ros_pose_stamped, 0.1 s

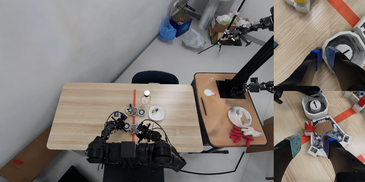R 218 -34 79, 39 62 -68, 85 -53 0, 31. L 293 70 25, 39 -37 -84, -69 -72 0, 7. Camera -127 -34 1291, 49 1 -87, 2 -100 1
right_pose: {position: {x: 0.2177, y: -0.0336, z: 0.0793}, orientation: {x: -0.801, y: -0.444, z: -0.351, w: 0.195}}
right_gripper: {position: 0.0314}
left_pose: {position: {x: 0.2928, y: 0.0698, z: 0.0248}, orientation: {x: 0.891, y: -0.357, z: 0.261, w: 0.103}}
left_gripper: {position: 0.0067}

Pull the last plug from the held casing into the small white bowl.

right_pose: {position: {x: 0.2087, y: -0.0300, z: 0.0776}, orientation: {x: -0.797, y: -0.451, z: -0.349, w: 0.198}}
right_gripper: {position: 0.0322}
left_pose: {position: {x: 0.2906, y: 0.0703, z: 0.0230}, orientation: {x: 0.892, y: -0.359, z: 0.257, w: 0.102}}
left_gripper: {position: 0.0000}
